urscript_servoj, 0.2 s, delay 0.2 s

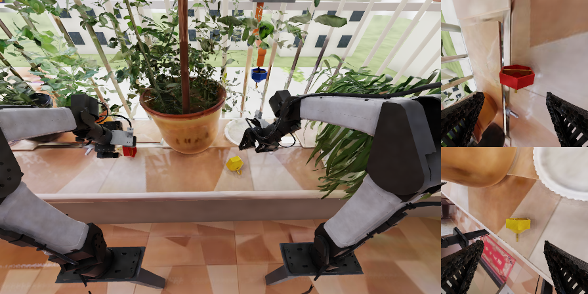R joints 13 96 71 -47 -32 2, 330 -140 128, 13 57 -81, 31 -80 -52, 92. L joints 13 92 61 -29 5 99, 387 380 105, 51 2 -86, -86 -2 -51, 94. Camera -89 -15 568, 70 -2 -72, -2 -100 1
servoj([0.2279, 1.6769, 1.2338, -0.8280, -0.5641, 0.0305]) # right
rq_move(6) # right
servoj([0.2217, 1.6084, 1.0695, -0.4993, 0.0910, 1.7284]) # left
rq_move(1) # left

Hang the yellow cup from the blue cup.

servoj([0.2360, 1.7113, 1.2014, -0.7786, -0.5442, 0.0583]) # right
rq_move(5) # right
rq_move(0) # left
